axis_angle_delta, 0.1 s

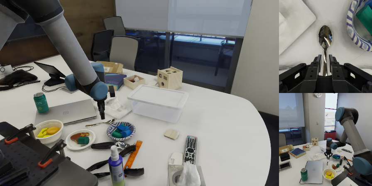R 556 4 62, 0 0 -100, -73 -68 0, 17. Camera -69 -619 641, 76 46 -46, 51 -86 -2

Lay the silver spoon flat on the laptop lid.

position: -0.2 0.3 -0.4; rotation: 0.19 0.85 -0.49 0.1; gripper: 1.7
